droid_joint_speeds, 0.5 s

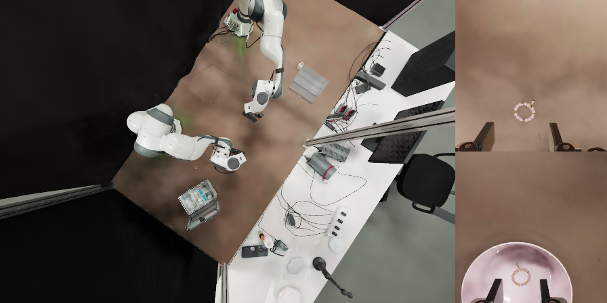R joints -16 19 22 -127 -12 145 -92, 548 -465 80, 0 0 -100, 96 28 0, 37. L joints -36 55 -24 -70 24 120 30, 473 -56 59, -1 0 -100, -100 4 1, 55. Camera 500 -452 1294, -2 3 -100, 82 57 0

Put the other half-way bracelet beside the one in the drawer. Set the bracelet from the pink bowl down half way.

[-0.05, 0.00, 0.00, 0.01, 0.01, 0.00, -0.08, 0.60, 0.00, 0.00, 0.00, 0.00, 0.00, 0.00, 0.00, 0.39]
